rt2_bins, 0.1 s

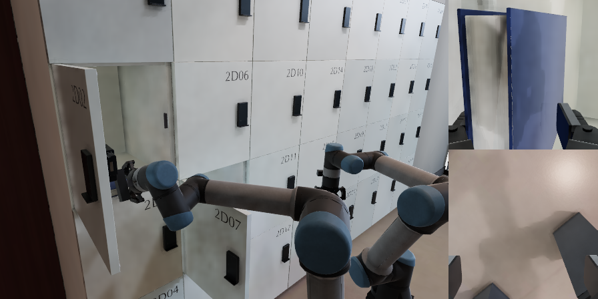R 328 -248 207, -3 4 -100, -67 -74 -1, 85. L 588 607 476, 91 0 -41, 41 0 91, 50. Camera -333 959 888, 73 -62 -30, -65 -76 0

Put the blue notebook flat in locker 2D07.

0 128 128 128 128 128 128 0 127 128 134 128 124 128 105
